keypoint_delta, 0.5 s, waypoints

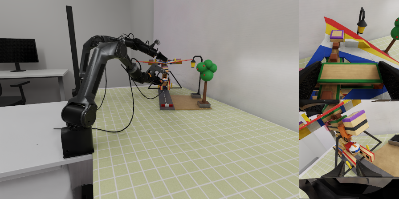R 50 178 1069, 47 18 86, 77 39 -50, 24. L 107 55 1174, 89 45 -5, -5 -2 -100, 95. Camera 319, 0 28 96, 100 -1 0

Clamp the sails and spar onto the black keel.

R500500500503501498496498502 L499501501502501541497500460
